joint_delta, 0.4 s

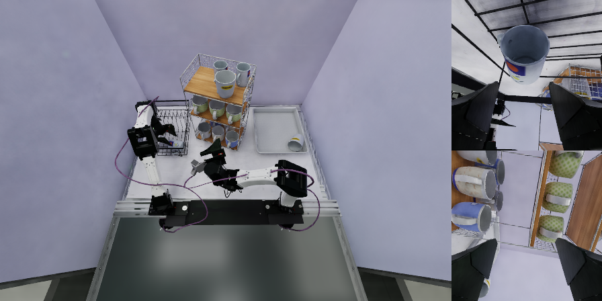R joints 76 98 57 24 62 -82, 256 37 231, 97 22 -13, 10 15 98, 91. L joints 13 135 122 -91 13 -59, 391 330 105, -18 -25 -95, 95 -28 -11, 72. Camera -181 -1 956, 50 0 -87, -1 -100 -1

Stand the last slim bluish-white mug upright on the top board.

R500500500500500500501 L500507476528507505508
